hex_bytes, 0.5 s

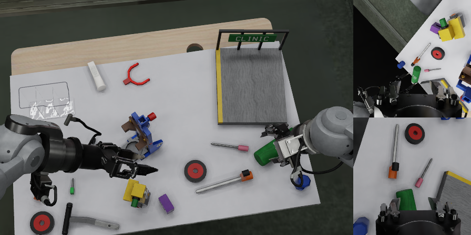R 232 1191 361, -28 94 17, -37 -27 89, 60. L -66 1018 273, 76 64 8, -55 57 62, 61. Camera 1270, 0 94 35, 100 0 0

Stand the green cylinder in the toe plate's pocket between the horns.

6C678381183770F6845147FE7FF80080080080050F
